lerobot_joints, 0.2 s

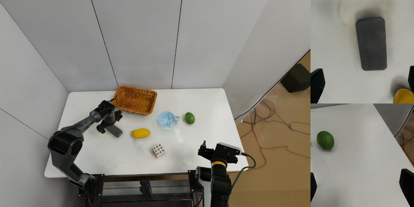R joints -8 1 -26 -9 61 5, 111 -344 251, 80 -28 -53, -29 -95 6, 100. L joints -24 100 -65 13 61 -80, 302 204 125, 6 16 -99, 73 -69 -7, 100. Camera -132 -49 1020, 54 -2 -84, -4 -100 -1
{"right_j1.pos": -7.9, "right_j2.pos": 1.3, "right_j3.pos": -26.2, "right_j4.pos": -8.5, "right_j5.pos": 61.3, "right_j6.pos": 5.4, "right_grip.pos": 100, "left_j1.pos": -24.5, "left_j2.pos": 100.5, "left_j3.pos": -64.9, "left_j4.pos": 12.8, "left_j5.pos": 61.0, "left_j6.pos": -79.9, "left_grip.pos": 100}

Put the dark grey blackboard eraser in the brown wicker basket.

{"right_j1.pos": -7.9, "right_j2.pos": 1.3, "right_j3.pos": -26.2, "right_j4.pos": -8.5, "right_j5.pos": 61.3, "right_j6.pos": 5.4, "right_grip.pos": 100, "left_j1.pos": -25.7, "left_j2.pos": 106.9, "left_j3.pos": -67.8, "left_j4.pos": 13.7, "left_j5.pos": 60.2, "left_j6.pos": -85.8, "left_grip.pos": 100}
